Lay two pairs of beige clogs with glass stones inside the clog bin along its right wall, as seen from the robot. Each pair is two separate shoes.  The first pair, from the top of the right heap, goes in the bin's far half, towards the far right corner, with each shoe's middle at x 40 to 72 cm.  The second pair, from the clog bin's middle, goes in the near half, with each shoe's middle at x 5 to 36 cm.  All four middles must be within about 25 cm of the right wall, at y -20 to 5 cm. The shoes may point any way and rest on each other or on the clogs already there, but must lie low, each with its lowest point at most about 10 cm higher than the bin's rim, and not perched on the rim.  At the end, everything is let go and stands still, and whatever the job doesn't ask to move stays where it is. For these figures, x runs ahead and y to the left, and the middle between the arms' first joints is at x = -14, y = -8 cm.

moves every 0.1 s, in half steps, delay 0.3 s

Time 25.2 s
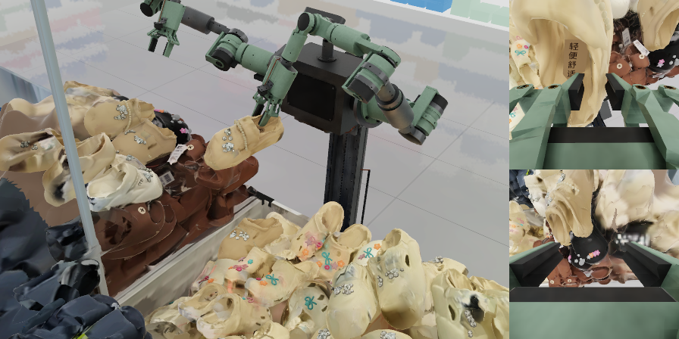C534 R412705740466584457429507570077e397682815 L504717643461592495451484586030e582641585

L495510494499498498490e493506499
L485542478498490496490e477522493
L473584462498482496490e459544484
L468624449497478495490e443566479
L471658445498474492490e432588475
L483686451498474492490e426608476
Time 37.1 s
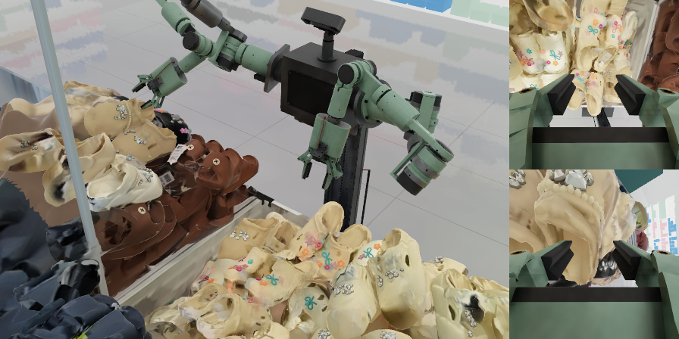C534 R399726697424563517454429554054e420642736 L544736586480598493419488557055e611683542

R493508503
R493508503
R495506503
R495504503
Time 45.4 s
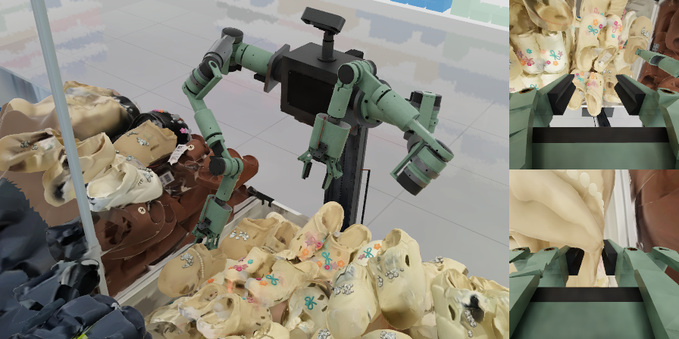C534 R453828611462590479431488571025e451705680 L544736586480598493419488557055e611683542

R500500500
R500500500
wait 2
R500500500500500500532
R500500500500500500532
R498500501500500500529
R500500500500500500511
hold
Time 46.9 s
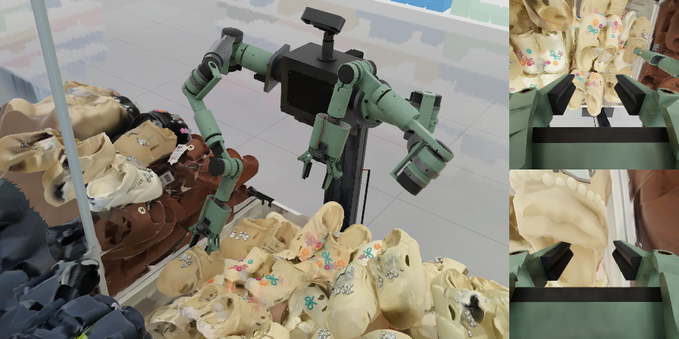C534 R453828611462590480431487572055e451704680 L544736586480598493419488557055e611683542

R520416519501500502500
R522410523501500506500
R526404525501500506500e506440513
R525402528501500506500e503442516
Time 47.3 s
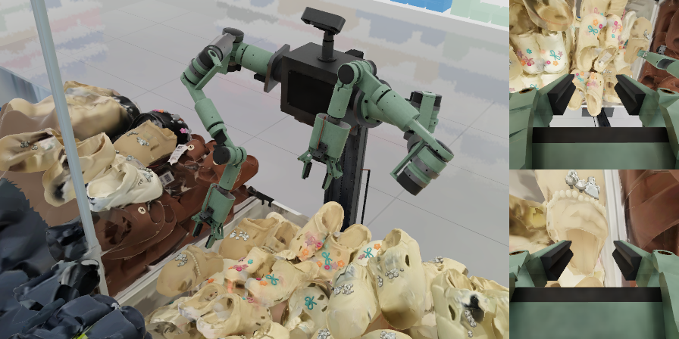C534 R456816615462590480431487571055e450694681 L544736586480598493419488557055e611683542

R521402530502502508500
R514402533502502508500
R506404539501500506500
R489408545501500506500
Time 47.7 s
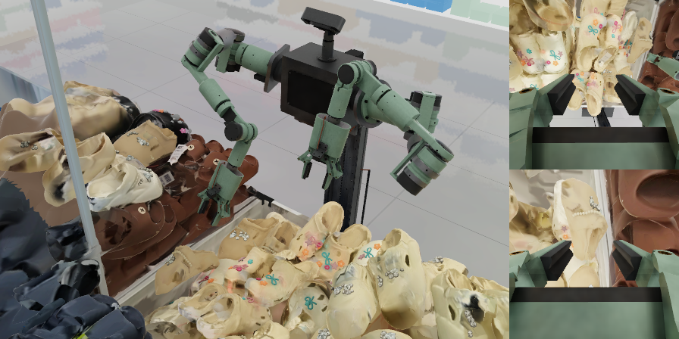C534 R461796621457589482433482572055e452680684 L544736586480598493419488557055e611683542

R476412552501502506500
R463420558501502506500
R454428562501500506500
R447434561
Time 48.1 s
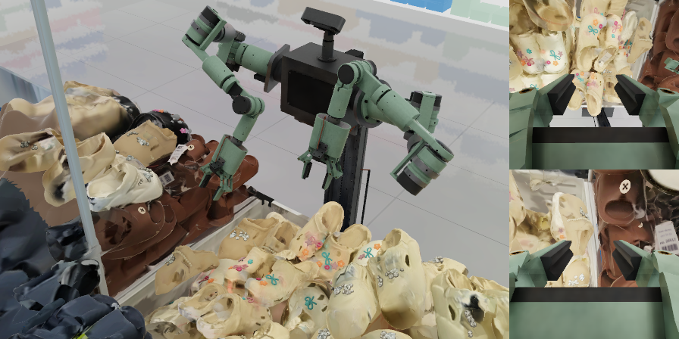C534 R461776631453587483434478572055e452665691 L544736586480598493419488557055e611683542

R443438561502502504500e450454562
R439440563503502505500
R442440564500500504500
R442440564500500504500
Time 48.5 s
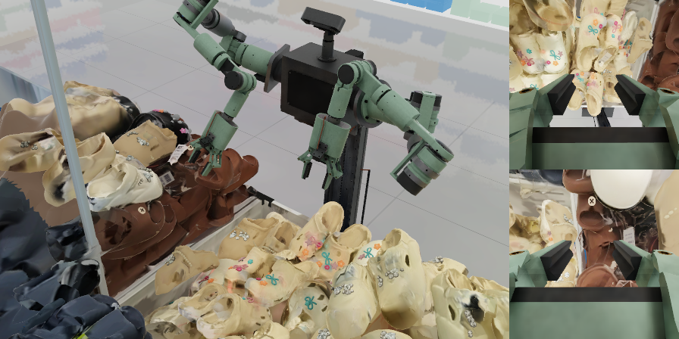C534 R451761644449585484435475572055e444652703 L544736586480598493419488557055e611683542

R441440562501502506500
R440440564
R442440564500500504500
R441440562500500504500
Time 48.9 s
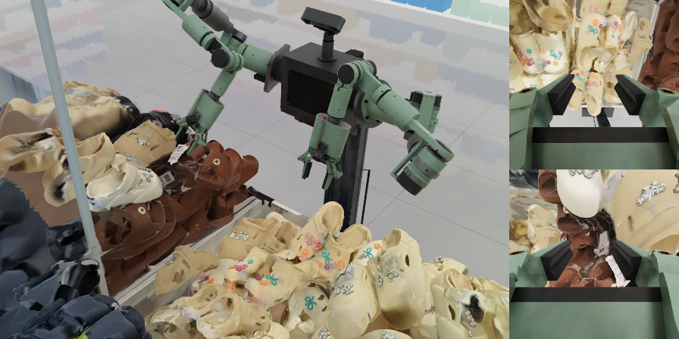C534 R439748658446583485436472572055e435643718 L544736586480598493419488557055e611683542

R442440564502502504500
R442440564502502504500
R442440564500502504500
R466466536
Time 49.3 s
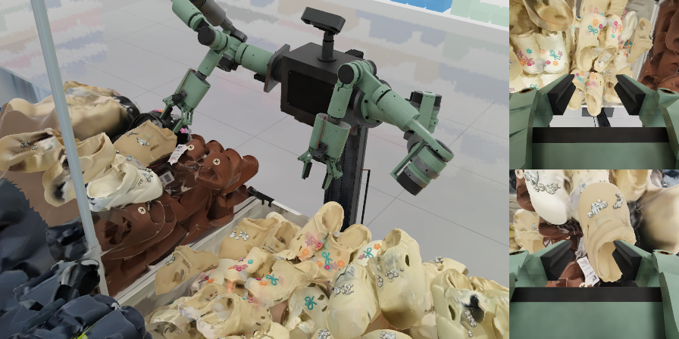C534 R426735672443581486438469572055e427637736 L544736586480598493419488557055e611683542

R493492508
hold
hold
R497510504
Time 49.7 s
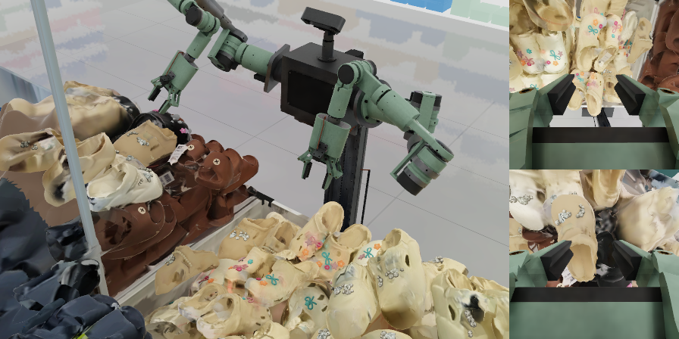C534 R416725682441580487440467573055e422635750 L544736586480598493419488557055e611683542

R495522504
R495526504
R495526507503498501500
R496520506
R495520504
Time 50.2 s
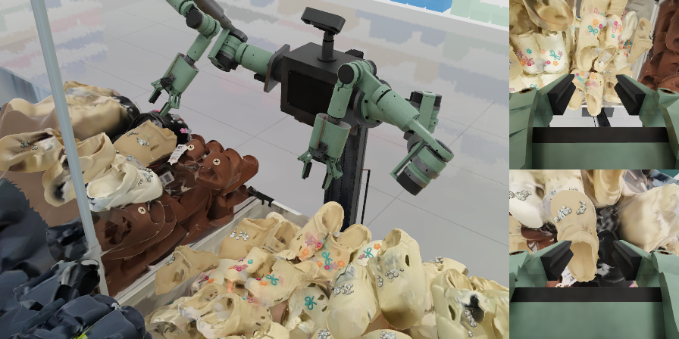C534 R416729683441580487439467572055e421635750 L544736586480598493419488557055e611683542

R493524503
R492526506
R494526505
R495518504
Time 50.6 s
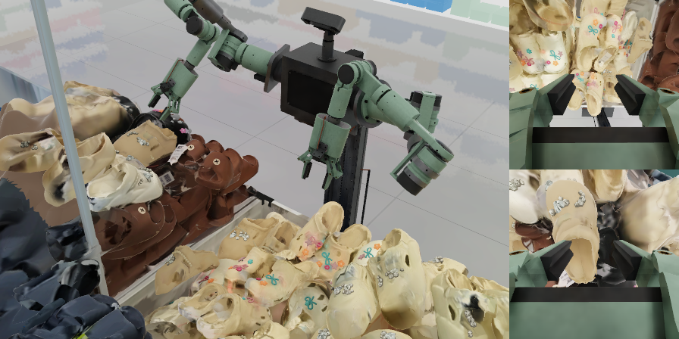C534 R416733684441580487439466571055e420636749 L544736586480598493419488557055e611683542

R495518503
R492520502502500499500
R492520502
R492518502e505498496
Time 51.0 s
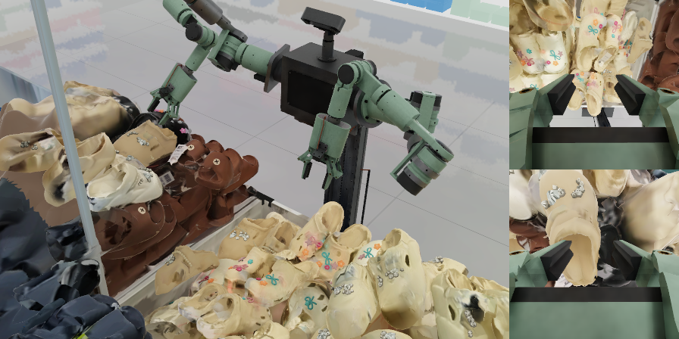C534 R414738685441580487439466571055e419638748 L544736586480598493419488557055e611683542

R492516502e505496497
R495512503
R496510502
R496510500
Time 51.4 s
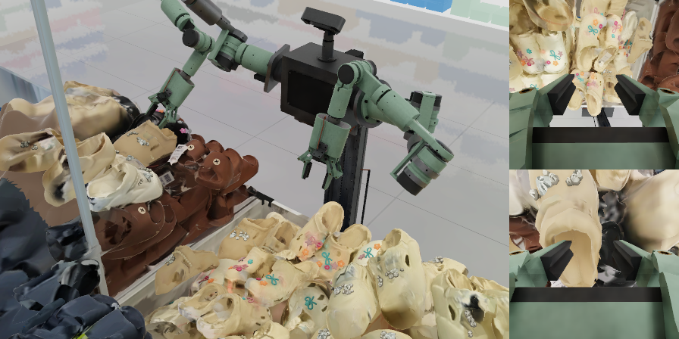C534 R412743685441580489439465571055e418639747 L544736586480598493419488557055e611683542

R495510498
R494510501
R496508500
R496506500
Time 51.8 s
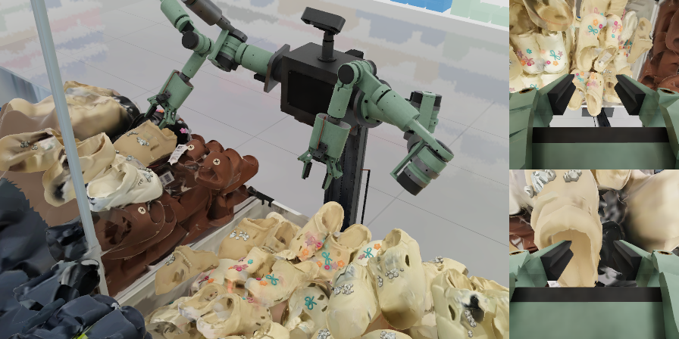C534 R411744685441580488439466571055e418639746 L544736586480598493419488557055e611683542

R496506500
R496506500e507494497
R497506499e510492497
R498506501
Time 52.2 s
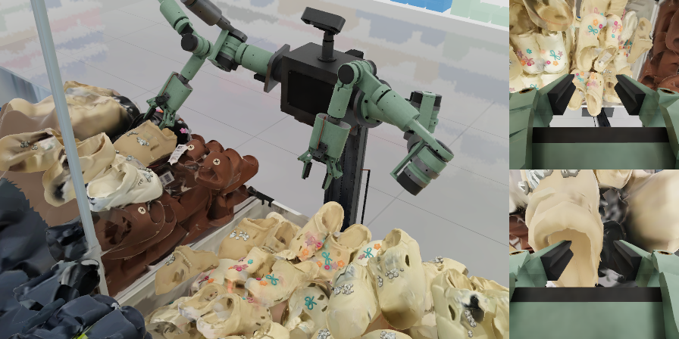C534 R410746685441580488439465571055e417640746 L544736586480598493419488557055e611683542

R498504501
R497504499
R497504499
R498504501
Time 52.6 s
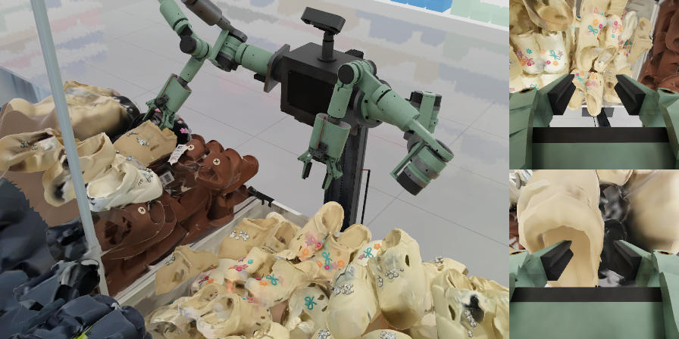C534 R409748685441580489439465571055e418639746 L544736586480598493419488557055e611683542

R498504501
R497504499
R497504499
R498504501
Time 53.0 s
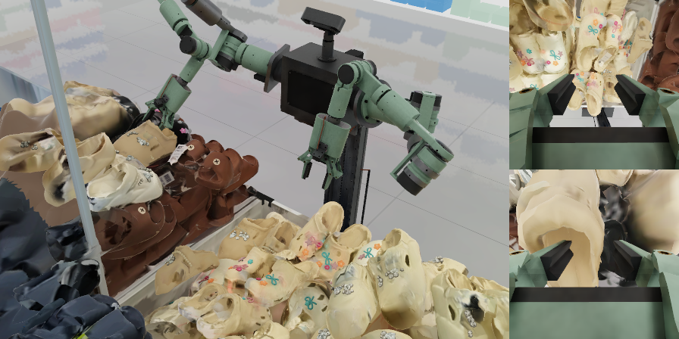C534 R409748685441580488439466571055e418639746 L544736586480598493419488557055e611683542

R498504501e508494498
R497504499e510492497
R497504499
hold
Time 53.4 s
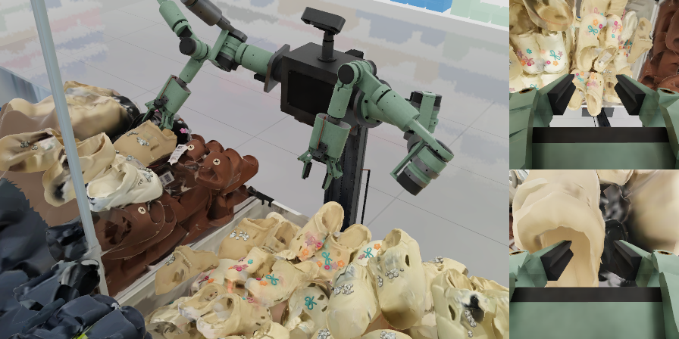C534 R409749685441580488439465571055e417640745 L544736586480598493419488557055e611683542

hold
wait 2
R500500500500500500460
R500500500500500500460
R500500500500500500460
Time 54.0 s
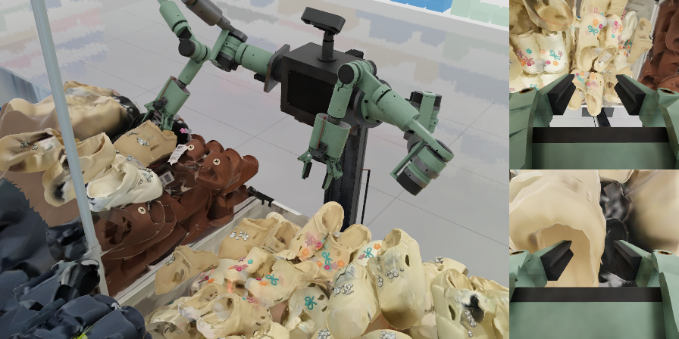C534 R408750685441580489439465571055e418639745 L544736586480598493419488557055e611683542

R500500500500500500476
R500500500500500500480
R500500500500500500480
R500500500500500500480
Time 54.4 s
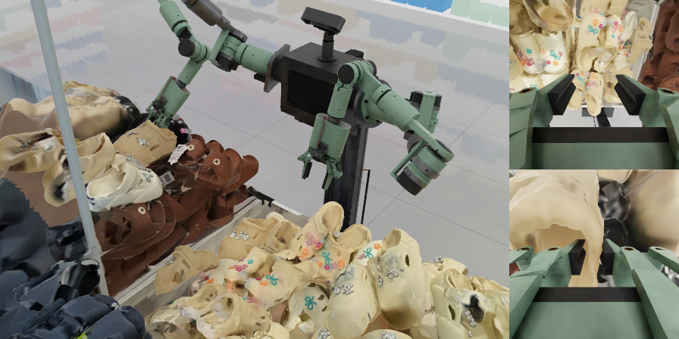C534 R408750686441580489439465571021e418639745 L544736586480598493419488557055e611683542

R507470501
R512438501
R522428496
R531428491494500501490
R549432481489500501490
R561438475487500500490
